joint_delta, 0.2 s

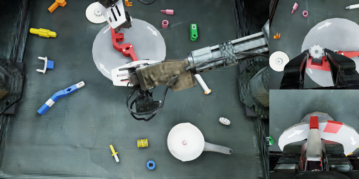R joints 9 18 1 -29 72 -79, 31 -22 125, 47 8 -88, -16 99 0, 12. L joints 20 8 6 2 47 -3, 173 12 169, 18 -44 -88, -93 -37 0, 34. Camera -263 -23 776, 33 1 -95, 2 -100 0

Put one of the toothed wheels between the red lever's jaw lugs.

R500500499500500500488 L511542493505447492466
